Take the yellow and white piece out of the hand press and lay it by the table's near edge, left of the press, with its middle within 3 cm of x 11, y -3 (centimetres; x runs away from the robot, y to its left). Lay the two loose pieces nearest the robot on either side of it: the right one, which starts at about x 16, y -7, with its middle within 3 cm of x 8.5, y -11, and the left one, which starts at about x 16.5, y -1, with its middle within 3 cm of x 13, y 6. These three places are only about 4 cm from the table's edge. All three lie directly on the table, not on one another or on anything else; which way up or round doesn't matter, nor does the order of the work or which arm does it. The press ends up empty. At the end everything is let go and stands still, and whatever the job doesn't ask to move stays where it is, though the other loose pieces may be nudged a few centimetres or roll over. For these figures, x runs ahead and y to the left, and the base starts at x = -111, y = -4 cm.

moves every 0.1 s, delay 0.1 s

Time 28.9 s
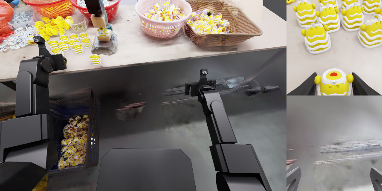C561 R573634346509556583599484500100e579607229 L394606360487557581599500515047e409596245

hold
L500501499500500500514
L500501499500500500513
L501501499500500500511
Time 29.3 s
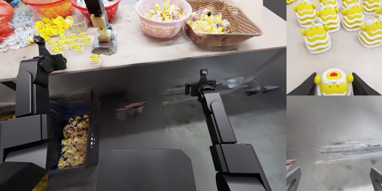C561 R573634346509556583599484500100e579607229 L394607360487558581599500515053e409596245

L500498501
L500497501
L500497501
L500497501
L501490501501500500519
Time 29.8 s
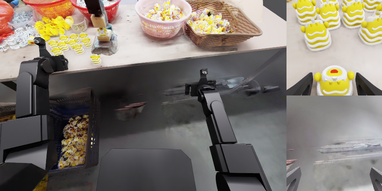C561 R573634346509556583599484500100e579607229 L394608359487558580599500515059e409596245

L503484501500500500519
L512473505501501500511
L520464510
L536460522507502501500
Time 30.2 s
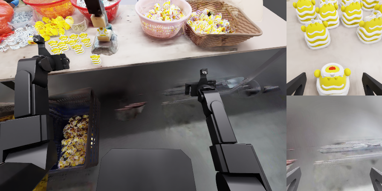C561 R573634346509556583599484500100e579607229 L395604358487561578599500516077e410596246

L548463528509503501500
L562477530509505499500
L561481531509505500500
L558483531510505500500
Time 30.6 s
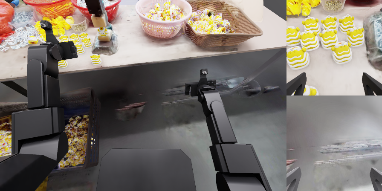C561 R573634346509556583599484500100e579607229 L410594367488552584599501514077e416597253

L557484532511505500500
L555491530509505500500
L554495528509506500500
L546495525509505500500
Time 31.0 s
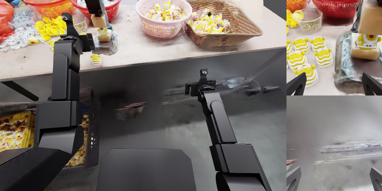C561 R573634346509556583599484500100e579607229 L429588378493538592600500508077e426598261

L539497521507504500500
L529497515506504500500
L523497512506504500500
L514497507503502500500
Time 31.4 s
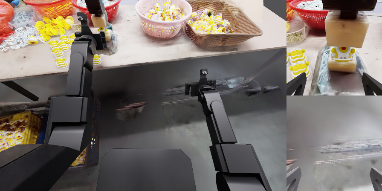C561 R573634346509556583599484500100e579607229 L440587384497528596600500503077e432598264

L511497505
L510494504
L510494504
L510494504
L510494504
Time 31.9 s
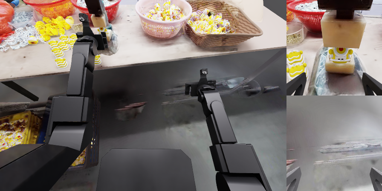C561 R573634346509556583599484500100e579607229 L441588385497527596600500503077e432597265

L508496503
L503499501
hold
hold
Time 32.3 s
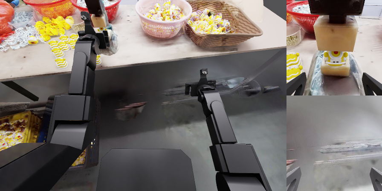C561 R573634346509556583599484500100e579607229 L443587385498526597600500502077e433597266

hold
L500504505
L500510511
L501514520
L501514523
L501510518
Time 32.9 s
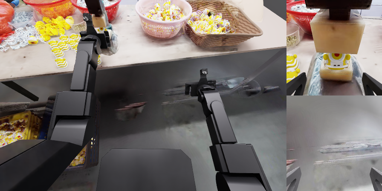C561 R573634346509556583599484500100e579607229 L443590391498525597600500502077e434595269

L500508514
L500506514
L501504514
L501502509
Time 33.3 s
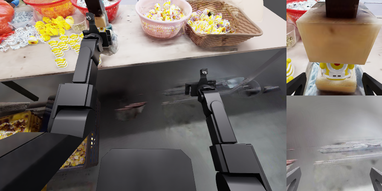C561 R573634346509556583599484500100e579607229 L443592397498526597600500502077e434592274

L501503507
L501503507
L500500508
L501498508
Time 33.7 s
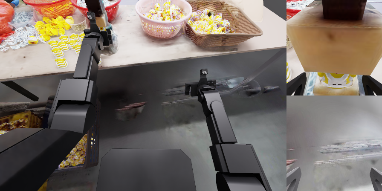C561 R573634346509556583599484500100e579607229 L442593400498526596600500502077e435590277

L501500507
L501501506
L501500504
hold
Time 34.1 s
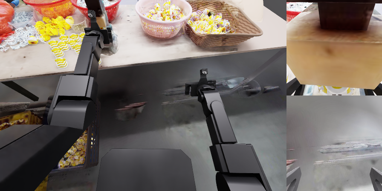C561 R573634346509556583599484500100e579607229 L442593403498526596600500502077e435588279

hold
hold
hold
L501499500500500500460
L500499500500500500460
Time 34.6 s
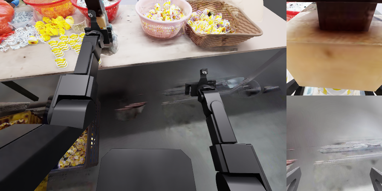C561 R573634346509556583599484500100e579607229 L443593403498526596600500502070e435588280

L500499500500500500460
L500499500500500500477
L500499500500500500477
L500499500500500500477
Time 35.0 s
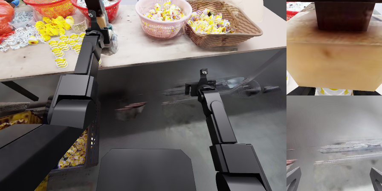C561 R573634346509556583599484500100e579607229 L443593403498526596600500502048e435588279

L500498493
L500496487
L500495474
L500495464
L492492456
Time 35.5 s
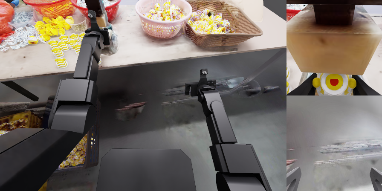C561 R573634346509556583599484500100e579607229 L444592397499528596600500501048e435591275

L484490453
L470494455
L456498458502497501490
L447499462501495502490
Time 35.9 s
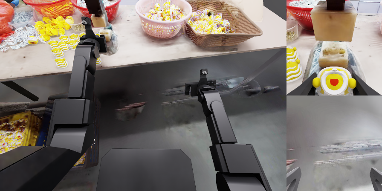C561 R573634346509556583599484500100e579607229 L441590382500527596600499500048e432599261

L450502463500495501490
L454506465500495501490
L456509466500495501490
L465519471499494501490
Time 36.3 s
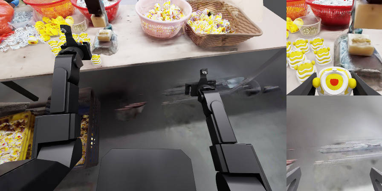C561 R573634346509556583599484500100e579607229 L425591370495526596600499506048e425602249

L474525476499494501490
L487530484499495501490
L491533488498495501490
L495532492497497499490
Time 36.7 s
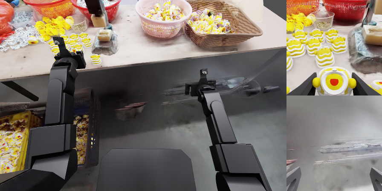C561 R573634346509556583599484500100e579607229 L417597363488523596599501512048e423603241

L499531493497498499490
L497524493497498500490
L497520493
L498514494
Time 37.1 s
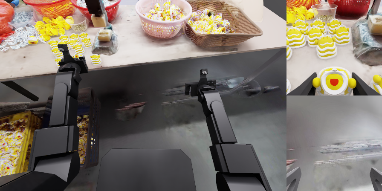C561 R573634346509556583599484500100e579607229 L417604363486524596599500515048e424604240

L498512494
L498510494
L497509494
L497509494
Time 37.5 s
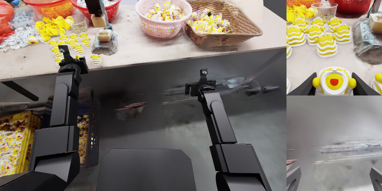C561 R573634346509556583599484500100e579607229 L417605363486525596599500515048e424604240

L499507495
L499503497
hold
hold
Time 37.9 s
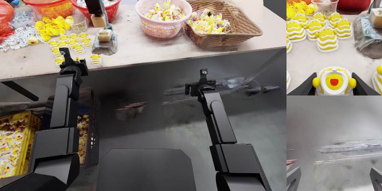C561 R573634346509556583599484500100e579607229 L416607362485526595599501515048e424605239

hold
L500500500500500500514
L500499500500500500513
L500499500500500500511
hold
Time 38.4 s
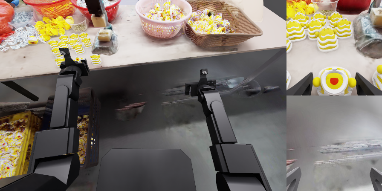C561 R573634346509556583599484500100e579607229 L416608362485526595599501515058e424605239

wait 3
L501497494500500500510
L502494488500500500510
L503487478501500500506
L505480473
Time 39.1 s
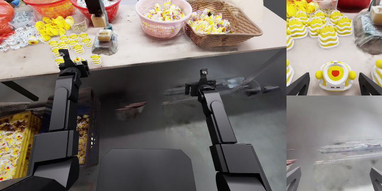C561 R573634346509556583599484500100e579607229 L417607358485527595599501515068e425605236

L506470470
L507464469
L507463475503501499500
L506467480503501499500
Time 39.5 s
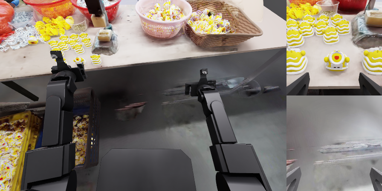C561 R573634346509556583599484500100e579607229 L418599346485528595599502516068e425606226

L504475487503501500500
L503482491
L501491496
L500494499
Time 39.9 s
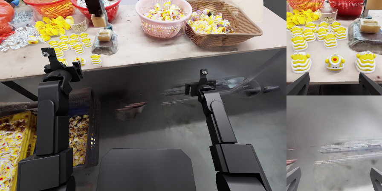C561 R573634346509556583599484500100e579607229 L419592342485527595599501515068e425606223

L500497500
L500497500
L500497500
L500497500
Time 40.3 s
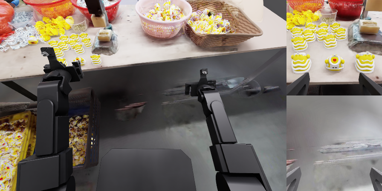C561 R573634346509556583599484500100e579607229 L420592341485526595599501515068e425606223

L499498500
hold
hold
hold
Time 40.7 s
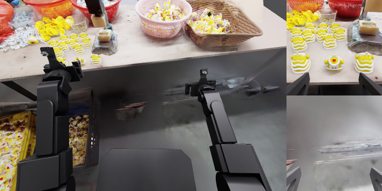C561 R573634346509556583599484500100e579607229 L420591341486526595599500515068e425606223

hold
hold
hold
hold
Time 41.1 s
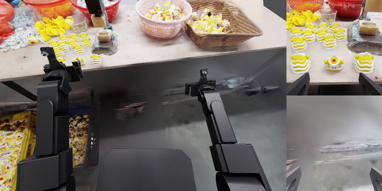C561 R573634346509556583599484500100e579607229 L420591341486526595599500515068e425606223

hold
hold
hold
hold
